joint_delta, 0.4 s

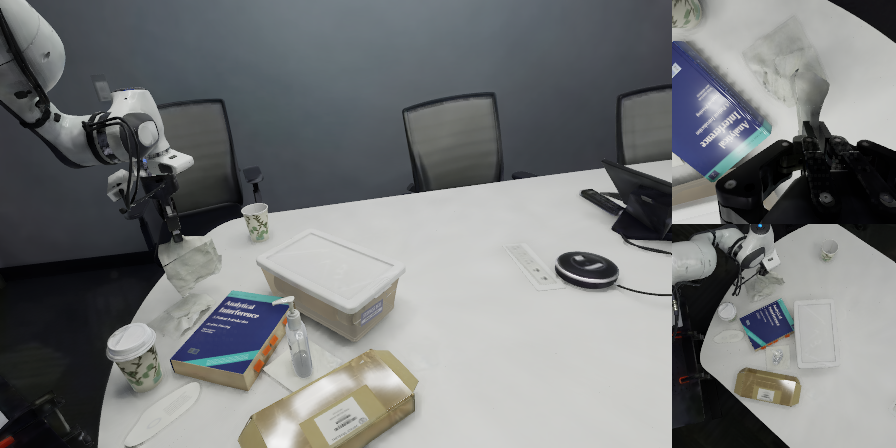R joints 21 40 5 -97 -8 137 59, 607 294 209, -1 -1 -100, 50 87 -1, 9. Camera 124 -536 636, 72 52 -45, 54 -84 -10

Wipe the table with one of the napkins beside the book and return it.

R501497499492507507497491
